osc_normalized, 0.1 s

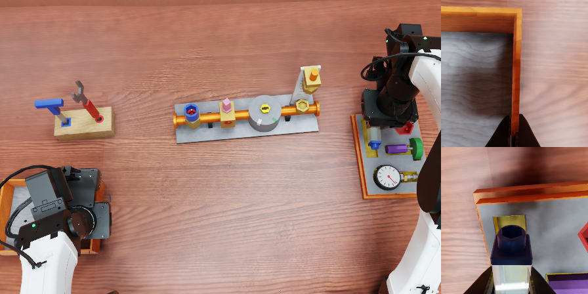R 383 -287 66, -10 3 -99, -8 -100 -2, 22. L 209 310 56, 32 1 -95, -1 -100 -2, 4. Camera 37 41 896, 35 1 -94, -3 -100 -2

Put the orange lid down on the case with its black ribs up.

[0.001, 0.000, -0.012, -0.002, 0.005, 0.000, 1.00, 0.000, 0.000, 0.000, 0.000, 0.000, 0.000, 1.00]
